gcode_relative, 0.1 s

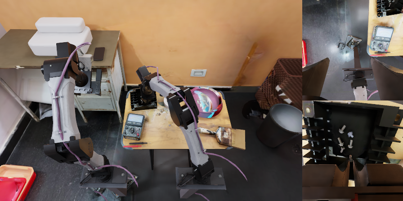R 421 46 35, 32 21 -92, 23 -96 -14, 7. L 273 269 312, 48 -1 -88, -3 -100 -1, 87. Camera -178 -24 905, 57 4 -82, 2 -100 -3

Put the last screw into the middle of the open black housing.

T1 G91 G1 X0.0 Y0.2 Z-0.6 A-0.1 B0.1 C0.0 S0.0
